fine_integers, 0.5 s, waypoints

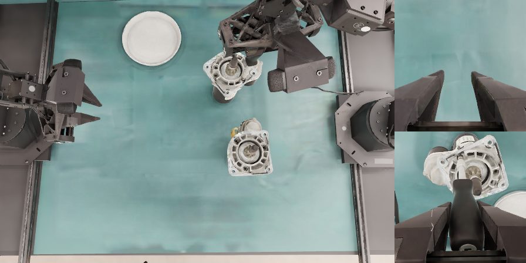R 83 -100 300, 1 3 -100, -27 96 2, 22. L 2 220 172, 1 -57 -82, -100 1 -1, 24. Camera -164 13 799, 19 -2 -98, 1 -100 2
8267,-9972,29978,-4259,30999,374,2178,198,22034,17181,18701,-18936,5941,2443

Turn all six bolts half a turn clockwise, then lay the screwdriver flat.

8154,-9896,29831,-11504,29022,225,0,198,22034,17180,18706,-18912,5956,2474
